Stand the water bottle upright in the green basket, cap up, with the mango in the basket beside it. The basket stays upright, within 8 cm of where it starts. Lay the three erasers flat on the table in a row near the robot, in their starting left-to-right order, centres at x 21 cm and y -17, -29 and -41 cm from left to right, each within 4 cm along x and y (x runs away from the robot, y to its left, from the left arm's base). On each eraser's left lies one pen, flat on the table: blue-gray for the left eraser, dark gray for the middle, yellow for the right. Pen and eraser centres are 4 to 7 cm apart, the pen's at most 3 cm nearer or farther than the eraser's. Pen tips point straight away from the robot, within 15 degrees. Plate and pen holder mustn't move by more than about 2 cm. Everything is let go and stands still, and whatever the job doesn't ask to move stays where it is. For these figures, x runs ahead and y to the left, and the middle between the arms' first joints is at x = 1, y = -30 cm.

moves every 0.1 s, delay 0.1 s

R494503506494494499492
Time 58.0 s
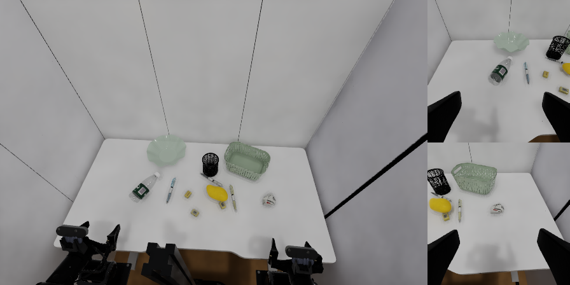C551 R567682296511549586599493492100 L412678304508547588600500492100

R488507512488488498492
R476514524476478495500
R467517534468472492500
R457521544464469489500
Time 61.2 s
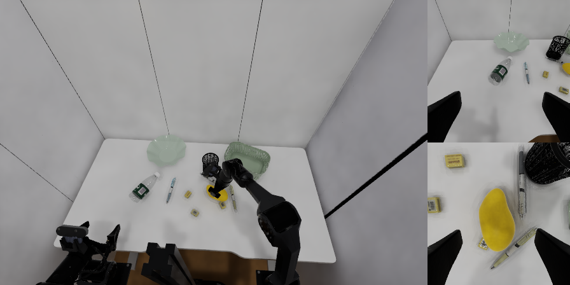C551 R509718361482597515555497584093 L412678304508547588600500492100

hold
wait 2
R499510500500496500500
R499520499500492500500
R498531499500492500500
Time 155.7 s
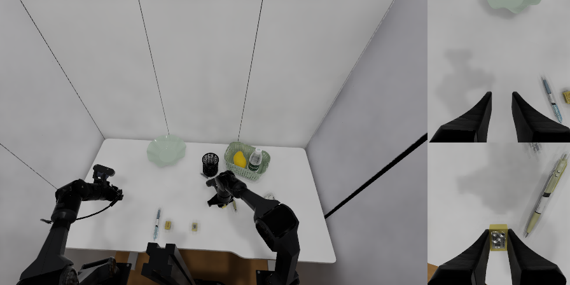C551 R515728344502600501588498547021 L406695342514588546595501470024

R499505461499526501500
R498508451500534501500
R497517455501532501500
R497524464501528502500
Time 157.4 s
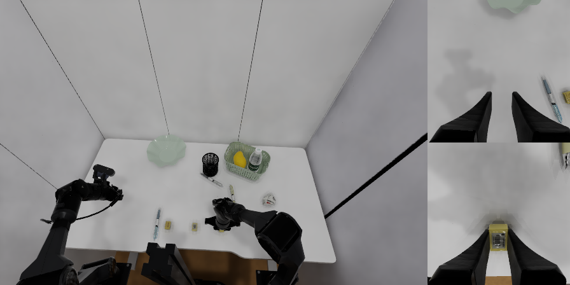C551 R514740322502600499600498500021 L406695342514588546595501470024

R501504500
R501504501
R501503501
R501503501
R501503501
R501503501
R501503501
R501503501
R500503501
R500502500
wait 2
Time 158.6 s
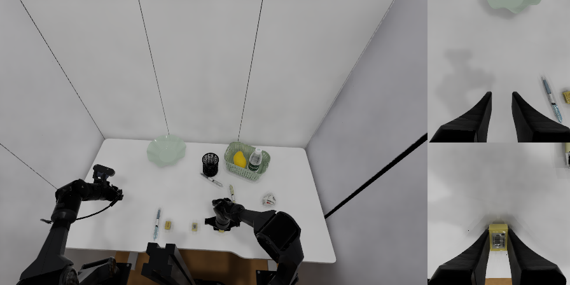C551 R514741322502600499600498500021 L406695342514588546595501470024

hold
R501500501500499500517
R501500500500499500517
R500500500500500500510
hold
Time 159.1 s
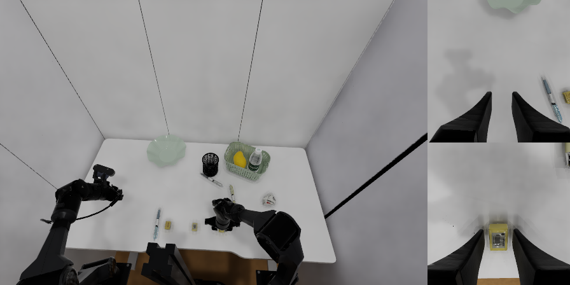C551 R514741322502600499600498500036 L406695342514588546595501470024

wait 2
R500489501
R500478501
R503466512499500499500
R507458522
R514464542497497499500
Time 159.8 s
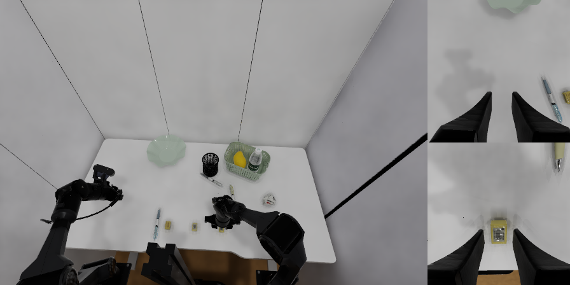C551 R514735324502600499600498500036 L406695342514588546595501470024

R521471556495495499500
R523480562494492500500
R524487561494490500500
R521491552495489501500
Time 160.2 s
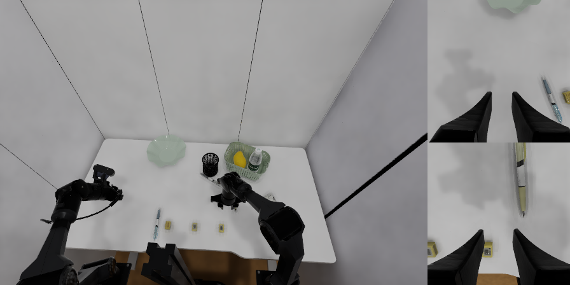C551 R521727343503600496600497505036 L406695342514588546595501470024

R517493544496490502500
R512494531497492502500
R508495523497493502500
R504495511498496502500
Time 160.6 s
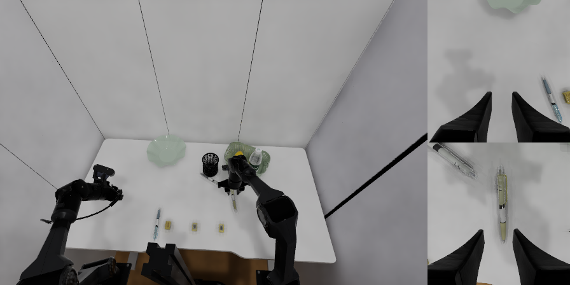C551 R527726358503600493599498515036 L406695342514588546595501470024

R501496504498498501500
R500497499
R499497499
R499497499
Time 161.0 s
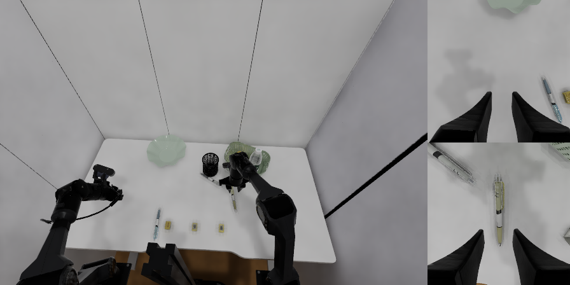C551 R528725360502600493598499517036 L406695342514588546595501470024

R499497499
R499497499
R499497499
R499497499
hold
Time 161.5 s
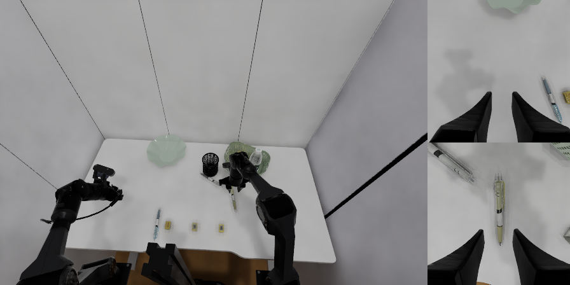C551 R528725360502600492598499518036 L406695342514588546595501470024

hold
hold
hold
R501509499498499500500
R501518498495498498500
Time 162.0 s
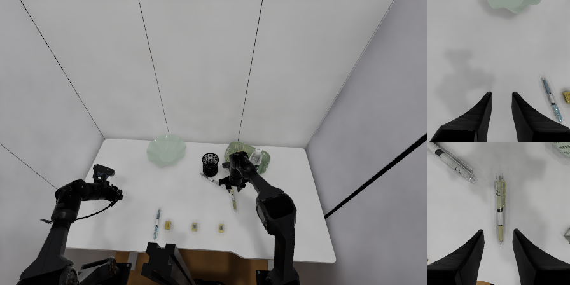C551 R528725360502600491598500518036 L406695342514588546595501470024

R502529496493497497500
R502535495492497497500
R502533495494498497500
R501529497496498498500
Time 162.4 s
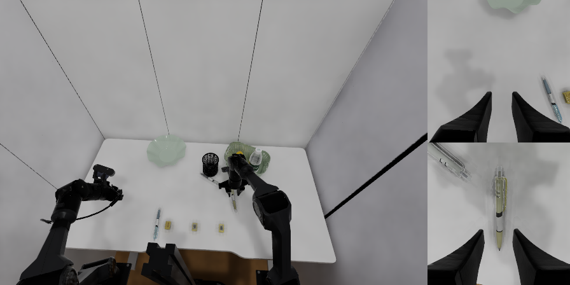C551 R528734358505598483598499520036 L406695342514588546595501470024

R500522499
R499517500499499500500
R499511500
R500507500
